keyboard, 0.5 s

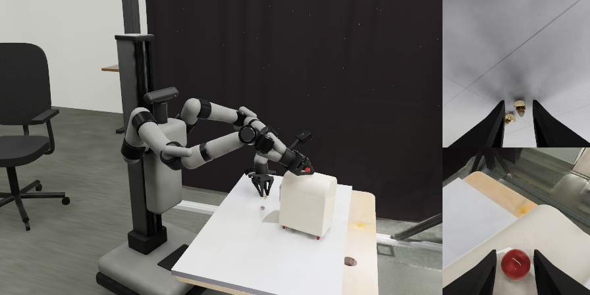R 303 535 1244, 79 55 27, 32 0 -95, 36. L 183 750 1487, 13 97 -23, 87 0 50, 26. Base. Camera 764, 0 34 94, 100 0 0

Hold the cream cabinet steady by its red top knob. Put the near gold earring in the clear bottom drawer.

R> a1 f2 s2 x12 L> s1 x12
